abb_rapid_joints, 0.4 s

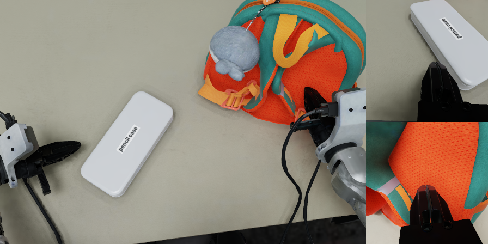R joints -14 -62 15 -15 63 14 -16, 364 -197 116, 95 18 -27, 18 -98 -1, 0. L joints -31 43 -1 54 -23 -19 -84, 298 218 42, 43 -81 -39, -88 -47 2, 0. Camera 100 22 681, 35 0 -93, -1 -100 0
T_ROB_R: MoveAbsJ [-14.2,-61.8,15.0,-14.7,63.3,14.0,-16.2], vmax, fine, tool0;
T_ROB_R: g_MoveTo 0.0;
T_ROB_L: MoveAbsJ [-30.8,43.0,-1.2,54.0,-23.1,-19.2,-84.3], vmax, fine, tool0;
T_ROB_L: g_MoveTo 0.0;

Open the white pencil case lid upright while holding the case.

T_ROB_R: MoveAbsJ [-29.3,-56.7,19.7,5.7,59.8,15.4,-7.3], vmax, fine, tool0;
T_ROB_L: MoveAbsJ [-30.4,45.0,-6.9,53.0,-27.9,-19.5,-81.7], vmax, fine, tool0;
